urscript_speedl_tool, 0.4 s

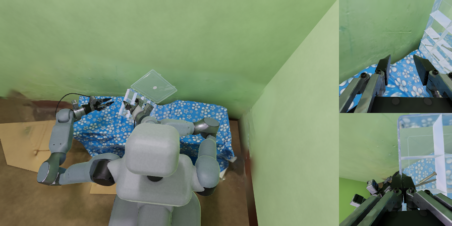R -267 923 602, -62 34 71, 56 82 10, 2. L -385 1012 668, 79 23 57, 61 -18 -77, 40. Camera 1235, 2 87 49, 100 -3 0

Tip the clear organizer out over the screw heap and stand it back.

speedl(in_tool([0.030, -0.005, -0.076, 0.48, 0.19, 0.20]), a=5) # right
rq_move(255) # right
speedl(in_tool([0.000, 0.000, 0.000, 0.00, 0.00, 0.00]), a=5) # left
rq_move(152) # left
